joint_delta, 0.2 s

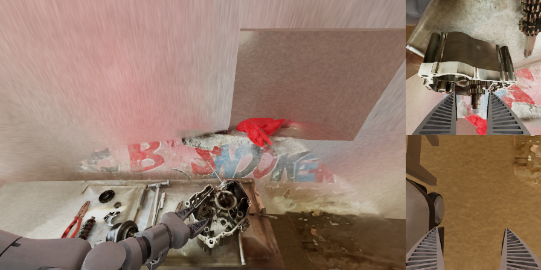R joints -94 -19 20 -119 8 -71 20, 150 -410 -120, 14 0 -99, -1 -100 0, 119. L joints -34 75 155 -144 133 9 -42, 354 38 155, 64 -55 -54, 66 75 1, 60. Base. Camera 42 23 721, 84 0 -54, 0 -100 0

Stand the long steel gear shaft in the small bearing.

R500500500500500500500501 L409594546442459410549501 B500500500
